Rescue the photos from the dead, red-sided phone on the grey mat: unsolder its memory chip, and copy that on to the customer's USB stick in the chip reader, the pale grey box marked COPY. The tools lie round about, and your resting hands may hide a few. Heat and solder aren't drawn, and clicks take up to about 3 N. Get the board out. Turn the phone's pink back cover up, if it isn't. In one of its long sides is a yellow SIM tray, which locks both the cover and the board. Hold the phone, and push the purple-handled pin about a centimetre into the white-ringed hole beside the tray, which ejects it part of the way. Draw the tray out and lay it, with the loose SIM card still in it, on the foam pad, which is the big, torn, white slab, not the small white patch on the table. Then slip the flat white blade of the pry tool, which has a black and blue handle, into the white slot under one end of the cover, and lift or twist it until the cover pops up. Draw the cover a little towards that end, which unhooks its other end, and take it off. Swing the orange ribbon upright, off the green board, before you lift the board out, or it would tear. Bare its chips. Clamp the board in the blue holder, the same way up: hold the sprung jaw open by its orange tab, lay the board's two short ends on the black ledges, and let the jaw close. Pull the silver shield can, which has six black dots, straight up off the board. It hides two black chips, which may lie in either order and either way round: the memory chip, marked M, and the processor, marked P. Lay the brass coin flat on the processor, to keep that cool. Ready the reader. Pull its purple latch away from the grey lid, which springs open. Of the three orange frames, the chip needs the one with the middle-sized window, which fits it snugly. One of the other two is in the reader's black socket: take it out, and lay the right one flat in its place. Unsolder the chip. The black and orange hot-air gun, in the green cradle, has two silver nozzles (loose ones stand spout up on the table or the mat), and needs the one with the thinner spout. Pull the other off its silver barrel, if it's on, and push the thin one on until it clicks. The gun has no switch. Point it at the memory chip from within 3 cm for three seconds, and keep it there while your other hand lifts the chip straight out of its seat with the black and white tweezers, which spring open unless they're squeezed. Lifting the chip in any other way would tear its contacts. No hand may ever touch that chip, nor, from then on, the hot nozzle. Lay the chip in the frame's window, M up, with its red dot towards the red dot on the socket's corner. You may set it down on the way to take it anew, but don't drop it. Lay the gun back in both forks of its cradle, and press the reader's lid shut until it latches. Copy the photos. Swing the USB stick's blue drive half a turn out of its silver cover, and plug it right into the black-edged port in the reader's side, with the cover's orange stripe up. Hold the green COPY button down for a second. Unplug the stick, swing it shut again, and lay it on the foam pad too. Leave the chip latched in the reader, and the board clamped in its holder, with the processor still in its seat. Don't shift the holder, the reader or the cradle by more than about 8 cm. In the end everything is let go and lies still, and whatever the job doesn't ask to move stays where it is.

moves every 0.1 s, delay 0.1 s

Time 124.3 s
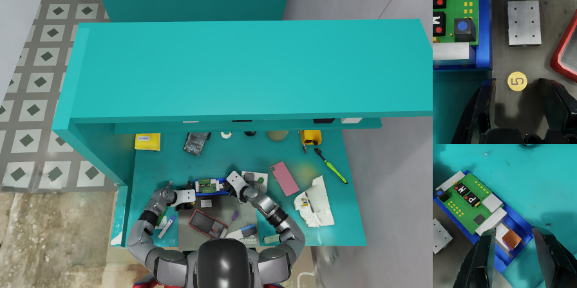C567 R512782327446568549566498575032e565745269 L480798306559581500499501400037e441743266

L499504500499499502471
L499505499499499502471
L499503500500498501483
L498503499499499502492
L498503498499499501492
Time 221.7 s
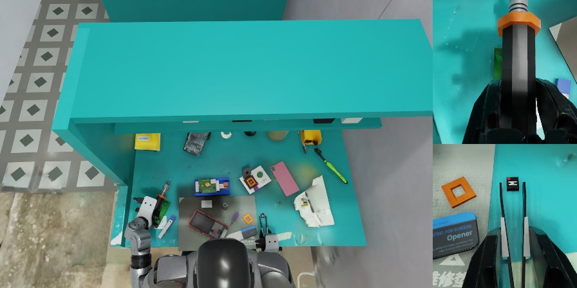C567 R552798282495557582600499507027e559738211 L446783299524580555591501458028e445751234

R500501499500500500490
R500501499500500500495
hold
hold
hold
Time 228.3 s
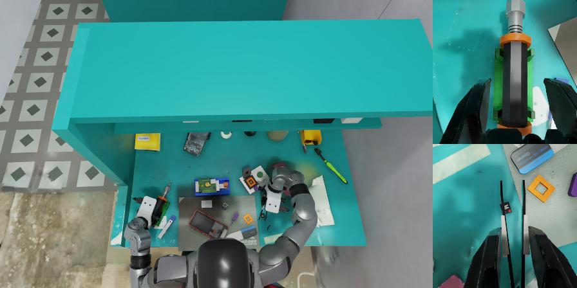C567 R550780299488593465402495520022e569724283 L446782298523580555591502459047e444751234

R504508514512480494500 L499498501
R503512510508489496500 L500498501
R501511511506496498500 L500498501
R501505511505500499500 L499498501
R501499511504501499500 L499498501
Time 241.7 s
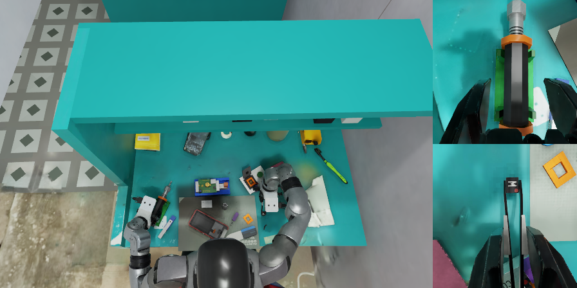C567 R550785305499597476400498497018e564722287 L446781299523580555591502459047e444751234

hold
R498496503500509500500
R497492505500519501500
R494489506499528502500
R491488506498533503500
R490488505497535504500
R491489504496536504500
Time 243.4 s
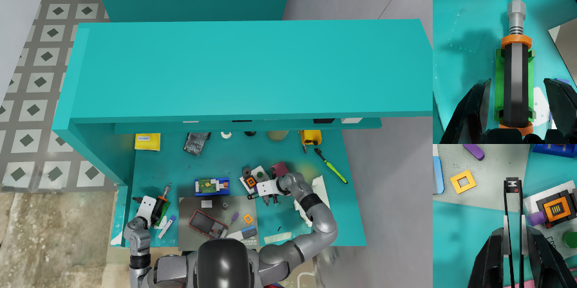C567 R546776312459591499484493598018e580715273 L446781299523580555591502459047e444751234

R497494509498536504500e505501489
R497495509497536502500e503504493
R498494510497536498500
R497493511497535496500
R498496508494534493500
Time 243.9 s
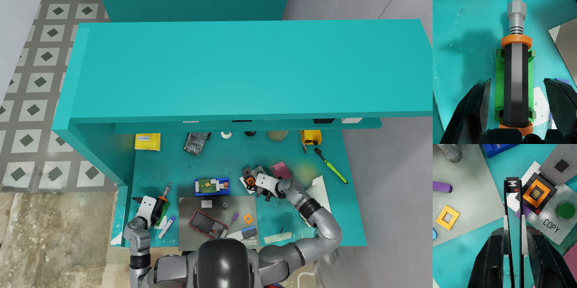C567 R545775316463591518538497593018e581715270 L446781299523580555591502459047e444751234

R499497507492533491500
R500498506491532489500
R502499505490532488500
R503502504491526487500
R502504503492521488500
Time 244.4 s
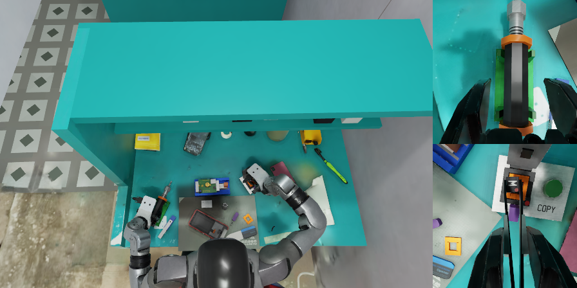C567 R544775320489597521576495565018e574721279 L446781299523580555591502459047e444751234

R502508503494512489500
R499512502495506491500
R501509501497501493500e493495508
R501504500499500497500e499494503
hold
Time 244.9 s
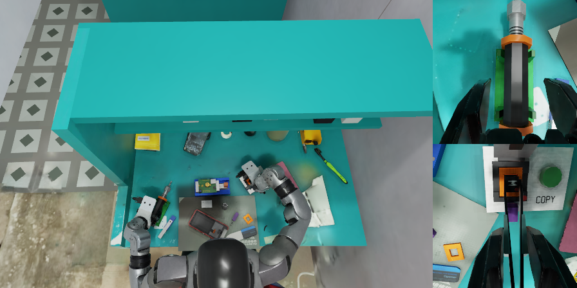C567 R544779321506599515583487555018e565724286 L446781299523580555591502459047e444751234

R498501500
hold
hold
hold
hold
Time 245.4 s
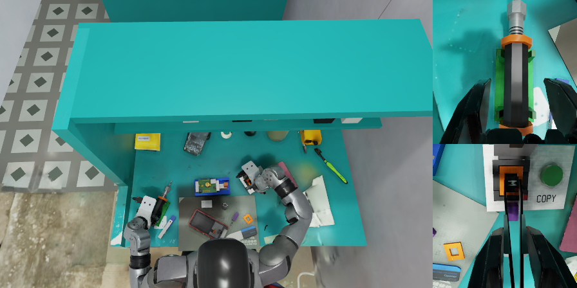C567 R544779320505599514583488555018e566723286 L446781299523580555591502459047e444751234

R501501501
R501503501
R501504501500501500500
R500504502
R499504502
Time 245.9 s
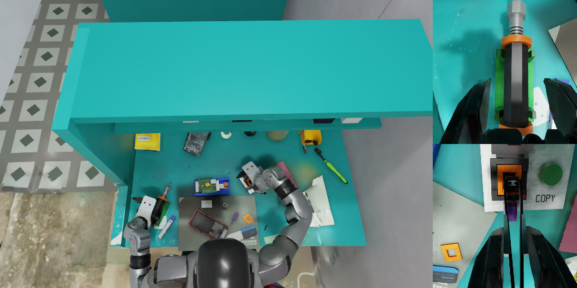C567 R544780320506599514583487555018e566724285 L446781299523580555591502459047e444751234

R500504501e500495502
R500503500e501494501
R500502500
R495501499
R495500500
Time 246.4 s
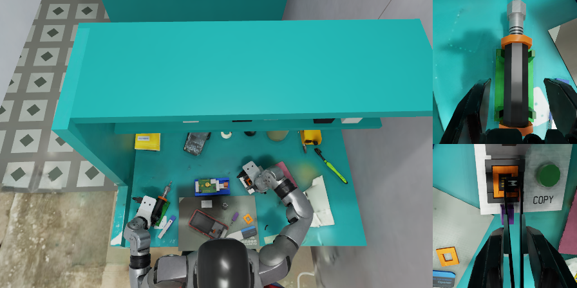C567 R545781321507599515583486554018e566723286 L446781299523580555591502459047e444751234

R495500500
R494501500
R495501500
R494500500
R496501500500500502500
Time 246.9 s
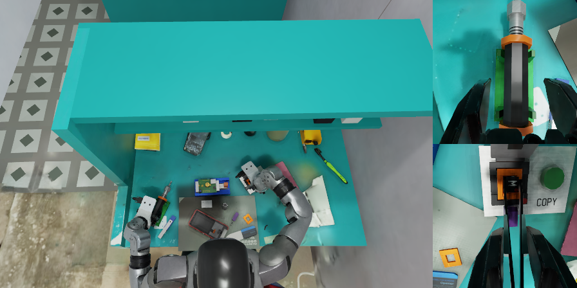C567 R544782321507599515583486554018e566723286 L446781299523580555591502459047e444751234

R498501499501500504500
R499501500502500506500
R500501500502500506500
R500502500502500506500
R500502500503500506500
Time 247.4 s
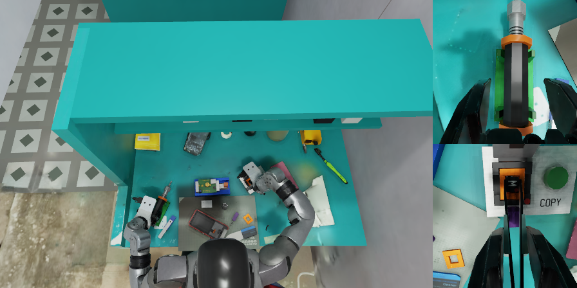C567 R544782320501599516584491554018e568723284 L446781299523580555591502459047e444751234

R500502500503500506500
R500502500503500505500
R500501500502500504500
R500501500502500503500
R501501500501500503500
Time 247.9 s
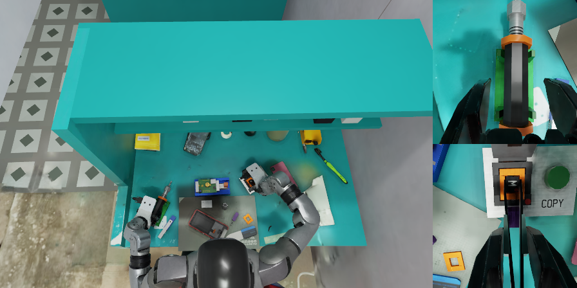C567 R544783320493598519585495553018e571723281 L446781299523580555591502459047e444751234

R501501500501500503500
R501502500
R501502500501500502500
R502502500501500502500
R502502499502500503500
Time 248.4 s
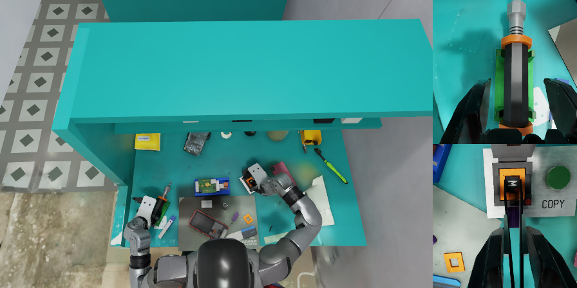C567 R545783320490597520585498553018e572723280 L446781299523580555591502459047e444751234

R501501500501500502507
R501501500
hold
hold
hold
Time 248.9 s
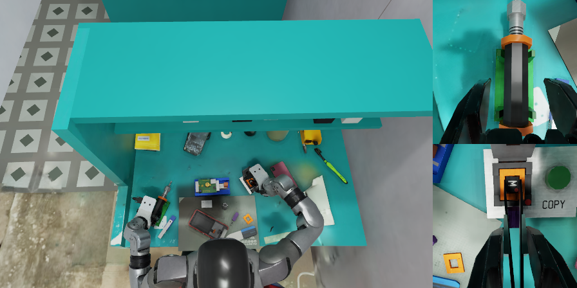C567 R545783320487597521584500554018e573723279 L446781299523580555591502459047e444751234

hold
hold
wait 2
R500500500500500499509
hold
hold
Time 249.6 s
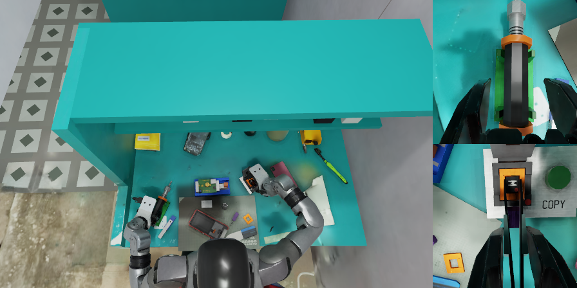C567 R545783320487597521585500553019e573723279 L446781299523580555591502459047e444751234

hold
R501499501500495500500
R503499502500489500500
R505500504501485500500
R505500505501484499500
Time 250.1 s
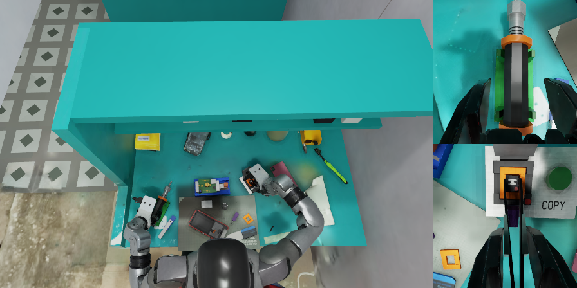C567 R546783320486597519581500559019e573722279 L446781299523580555591502459047e444751234

R504500505501483499500
R504500505501483499500
R504500504501485500500
R504500504501486500500
R503500503501491500500
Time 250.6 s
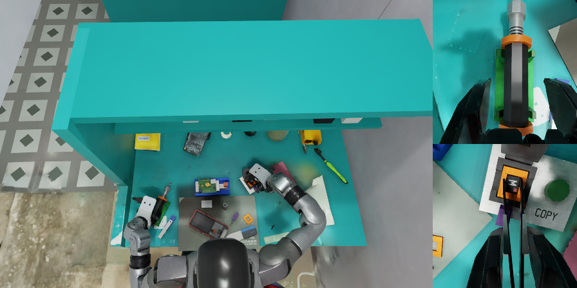C567 R547784322482597516565500576019e574719280 L446781299523580555591502459047e444751234

R502499502501495499500
R500499500500503499500
R499499498500509499500
R497499497500513500500
R497499497500514501500
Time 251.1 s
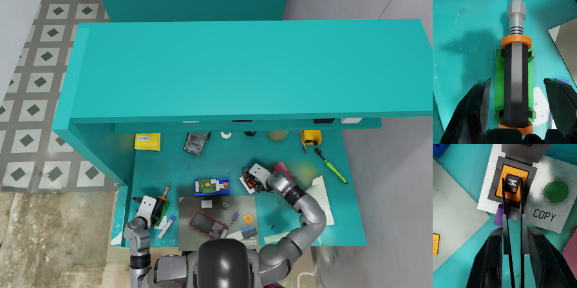C567 R547784322483597516565499576020e574719280 L446781299523580555591502459047e444751234

R496498497500514501500
R496498497500513501500
R496498497500512501500
R496498498500511501500e498512497
R497495499500507501500e499508498
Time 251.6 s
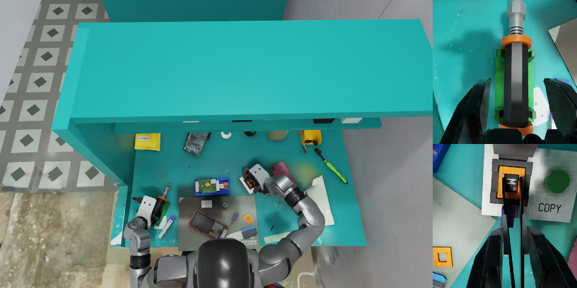C567 R546784321486597520579499561020e574722279 L446781299523580555591502459047e444751234

R498492500500503501500
R500489500
R500488499
R500486497
R499486496
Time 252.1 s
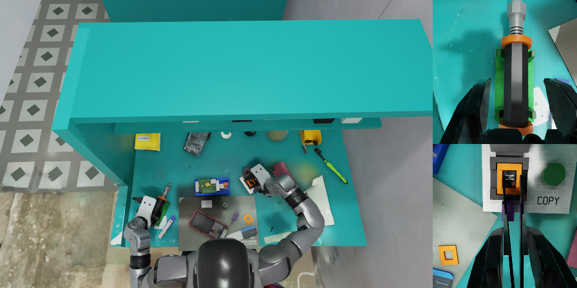C567 R547782320488597520582499558019e574723278 L446781299523580555591502459047e444751234

R498489497
R497494498
R497497500
R498498500
R498498500
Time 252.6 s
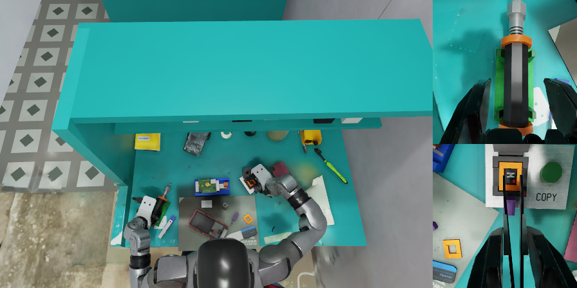C567 R547779319487597520582499558019e575722277 L446781299523580555591502459047e444751234

R498498500
R498498500
R498498500
R499498500
R499498500
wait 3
R492498499507500504504
R485498497513500508500
R479500498517500510500
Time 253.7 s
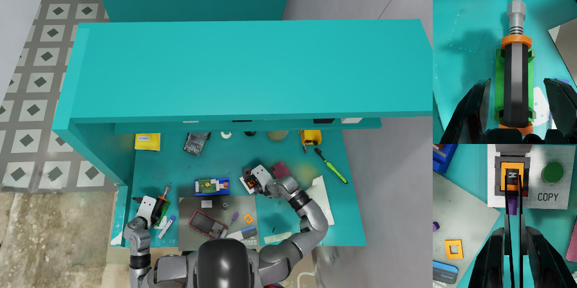C567 R546779317485596523582499558017e576723275 L446781299523580555591502459047e444751234

R477500501519500511500
R479504503519500511500
R483506504519500509500
R482510505519499509500
R480515503518499509500
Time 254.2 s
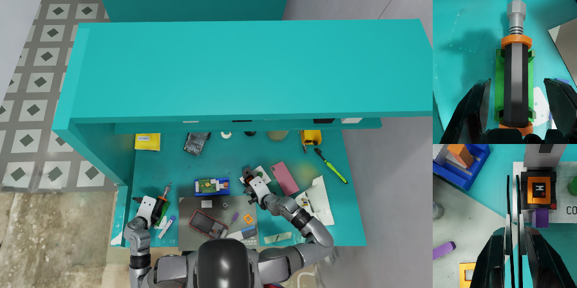C567 R538783315470585543583501556016e580729264 L446781299523580555591502459047e444751234

R484517501516499507500
R487517500513498505500
R491519500510499504500
R491523498509499504500
R495522497505499502500
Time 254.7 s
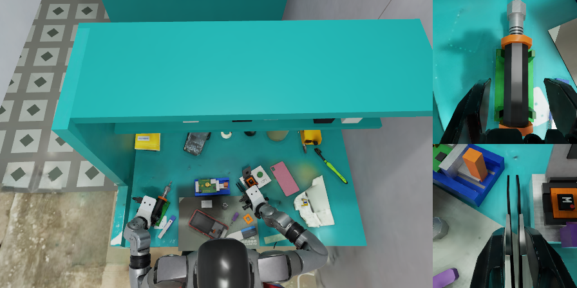C567 R532790315460571558583500556016e578737257 L446781299523580555591502459047e444751234

R498520497503498500500
R498513497
R497508496
R497504495
R497503496
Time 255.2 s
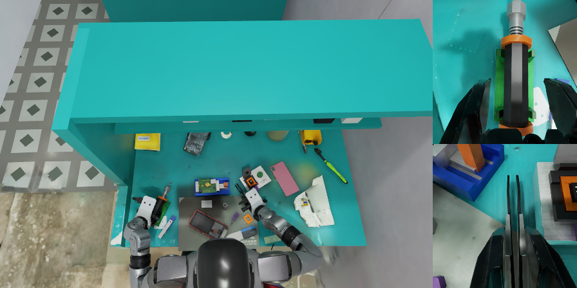C567 R531796316460568561583499556016e576741255 L446781299523580555591502459047e444751234

R497503495
R497503495
R496502496
R496502495
R496503495
R496503495
R496503495
R496502495
R497503495
R497502496
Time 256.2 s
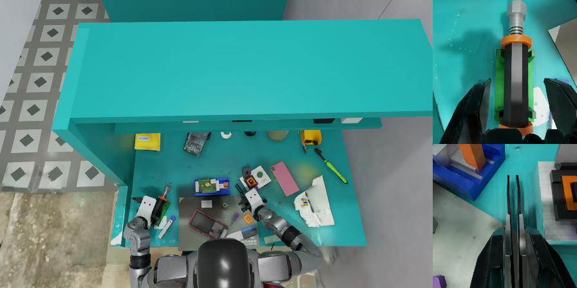C567 R531796316459568561583499556016e575741255 L446781299523580555591502459047e444751234

R497502497
R497502497
R497502497
R498501497
R498501497
R498501497
R499501497
R498501497
R498501498
R498500498
R498501498
R498504497
R498507496
R498506496500500500518
R499504497500500500518
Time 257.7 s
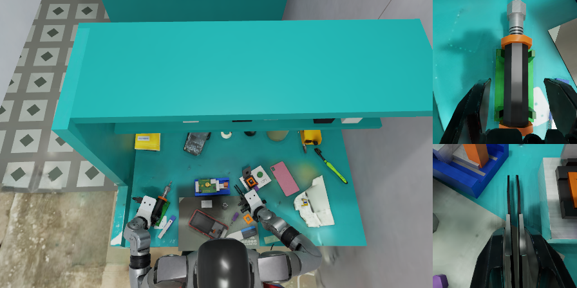C567 R531797315459568561582499557020e575742255 L446781299523580555591502459047e444751234

R499502497500499500509
R499502497
R499502497
R500502497
R500502497
R499502498
R500491498
R500479498
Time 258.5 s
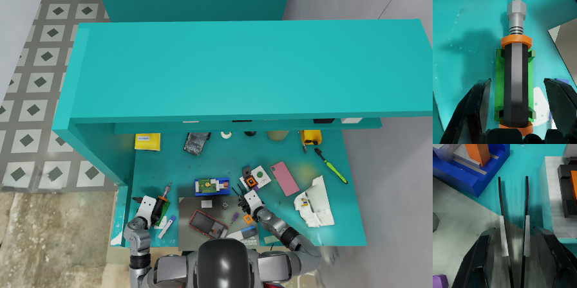C567 R531797315459568561582499557033e575741256 L446781299523580555591502459047e444751234

R500463508497500499494
R500455518495500499494
R501457525493500498489
R501463525492500498491
R501474521493501499490
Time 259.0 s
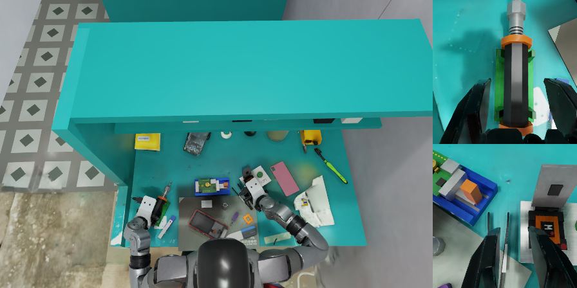C567 R531781323461571558581497558022e578734263 L446781299523580555591502459047e444751234

R503482517494503499494e493496520
R503487520494504498493e490498521
R500485526494503498495
R502490527494503497495
R502498523493504498500
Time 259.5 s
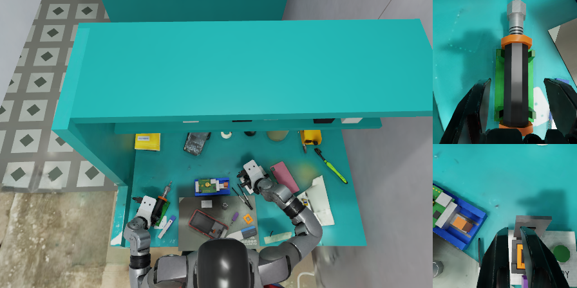C567 R530772334465576554583498556009e574730274 L446781299523580555591502459047e444751234

R502506521492503497500
R503509522493502496500
R506513517495502496500
R506516511497502497500
R504510506
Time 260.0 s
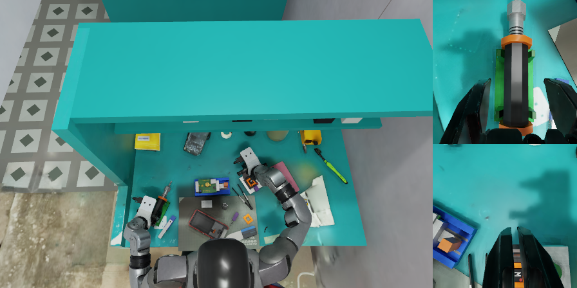C567 R530775342469583547584500554005e566728283 L446781299523580555591502459047e444751234

R502501505
R501497504
R500496504
R500496504
R500496503
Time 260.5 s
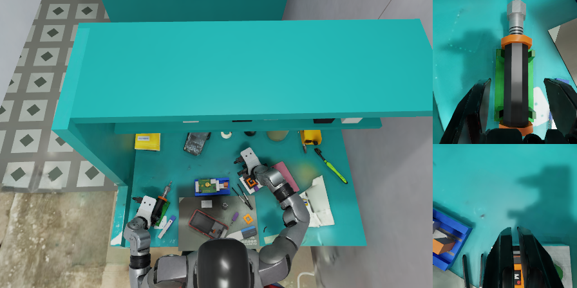C567 R531777342471583547585500553005e565729284 L446781299523580555591502459047e444751234

R500496503
R500496503
R500496503
R499496503
R499496503
R500496503
R499496503
R499497503
R500497503
R500497502
R500497502
R499497502
R500497502
R500497502
R499497502
R499497502
R500497502
R499497502
R499497502
R500506503
R499514503
R504513498
R508507491
R511501484
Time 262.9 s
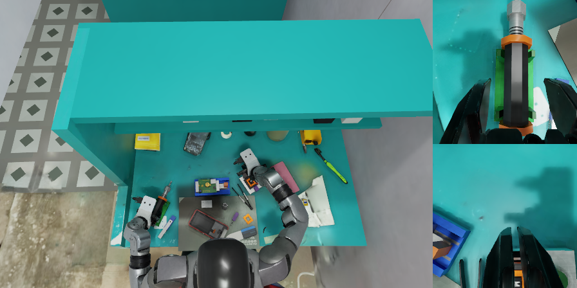C567 R530780343469582548584500554005e565730283 L446781299523580555591502459047e444751234

R514500478
R515503476
R512506475
R507506480
R506506484
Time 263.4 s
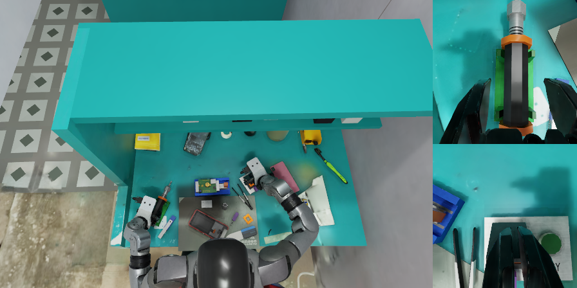C567 R537782334472584547584498554005e572731276 L446781299523580555591502459047e444751234

R505510487
R506514489
R504514494
R504516497
R503515499
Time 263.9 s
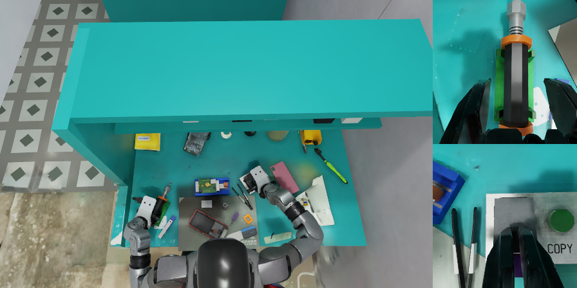C567 R540787328470582548584500554005e575733270 L446781299523580555591502459047e444751234

R503515499
R503512497
R503510495497501498500
R503510493496501498500
R503510492496501498500
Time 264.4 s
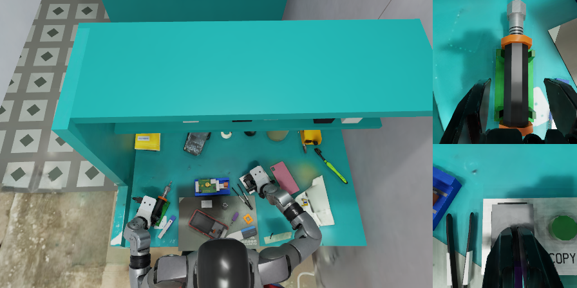C567 R539789330468580551584499554005e575734270 L446781299523580555591502459047e444751234

R502501493496500498500
R502492493496500498500
R502485494496500499500e503496498
R499477499e503496499
R498475502
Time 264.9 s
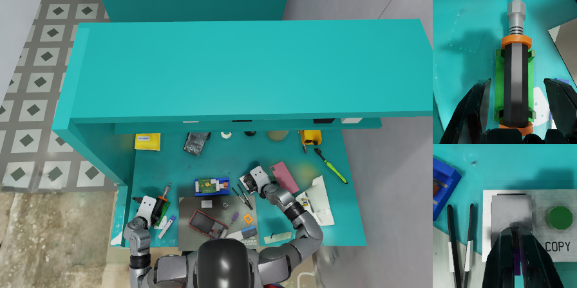C567 R540787328471583547584498554005e575733270 L446781299523580555591502459047e444751234

R499479501
R499486501
R499493501
R500497500
R500497501
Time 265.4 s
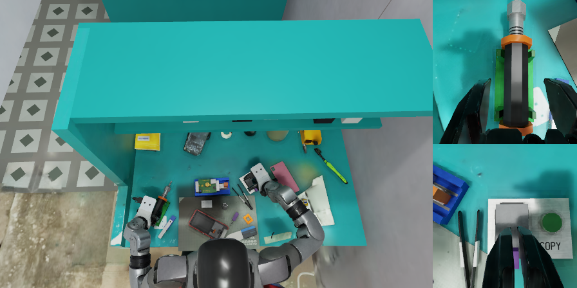C567 R540781329471583547584499554005e576731271 L446781299523580555591502459047e444751234

R500497501
R500497501
R500497501
R500497501
R500497501
R500498501
R500498501
R500498501
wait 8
L506498491496503505494
L512495482492507509494
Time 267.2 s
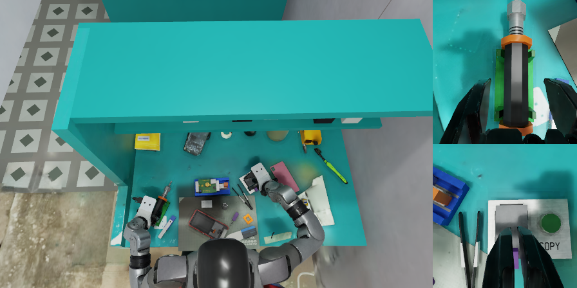C567 R540780329470583547584499554005e576731271 L446781298523581554591502458046e444750234

L514497479489507511493
L512501481489505510500
L511505482488504510495
L510507483487504512500
L509510483489504511500
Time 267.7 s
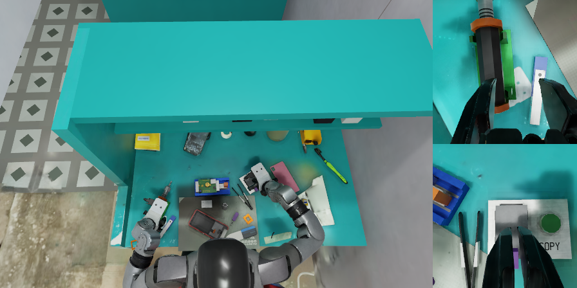C567 R540780329470583547584499554005e576731271 L452780291516591539585507448037e439747237

L509512482491504509500
L508516483494504507500
L507520485496504507500
L505521489497503504500e519513485
L502520495499502502500e521514484
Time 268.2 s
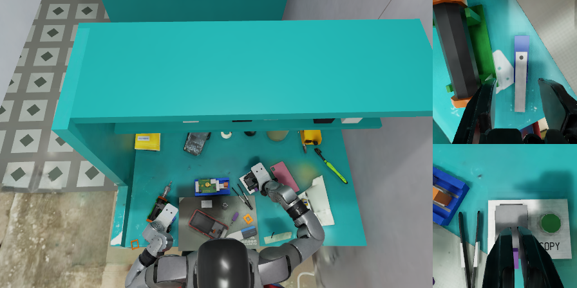C567 R540780329470583547584499554005e576731271 L456787284509596527581509441036e441749238

L497511500500501503500
L496504501
L498501501
hold
hold
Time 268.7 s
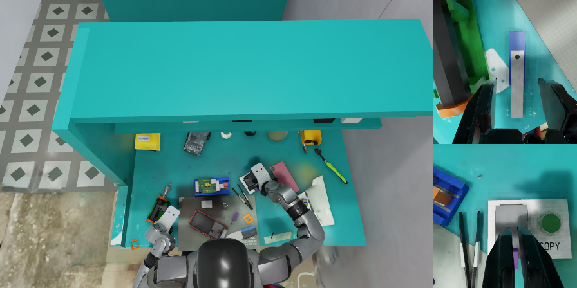C567 R540780329470583547584499554005e576731271 L456791284508596527580510440036e446752234

hold
hold
L501505499500500500493
L501510499500499500493
L500514499500498500500
L499515499500497500500
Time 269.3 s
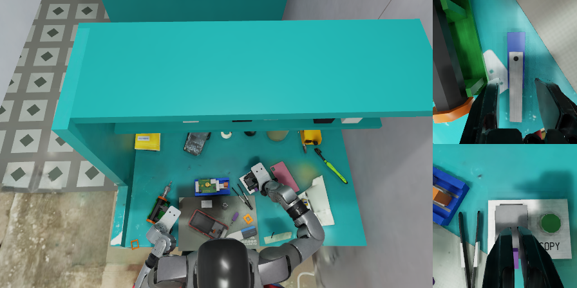C567 R540780329470583547584499554005e576731271 L457793284508596527580510441030e447753234

L499515499
L499514499500498500500
L499509499
L500504498
hold
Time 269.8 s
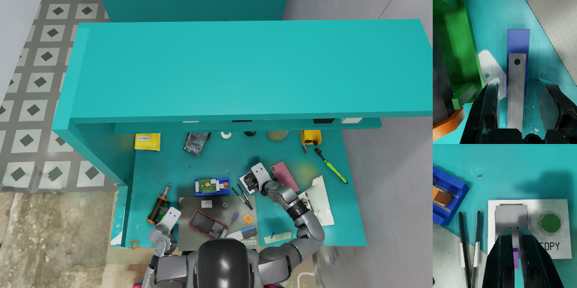C567 R540780329470583547584499554005e576731271 L456798284506596528581511443030e452755232

L501501498
L501501499499500499479
L501501499499500499479
L501501498499500499490e505502498
L501500498500499499492e505502498
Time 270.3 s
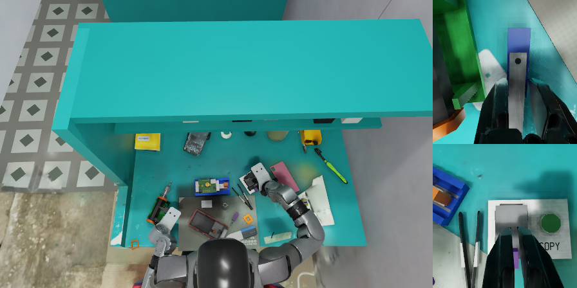C567 R540780329470583547584499554005e576731271 L456798284506596527581511443018e452755232

L500500499500500500492
L500500499500500500492
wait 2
L501501498
L501501498
L501489498
L501478498
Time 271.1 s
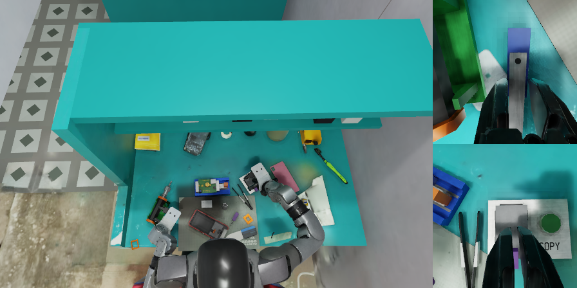C567 R540780329470583547584499554005e576731271 L456798284506596528582511443018e452755232

L504470503498504495490
L508469506496508491490
L515475512492517482490
L521481515489524474490
L521484519487528470490
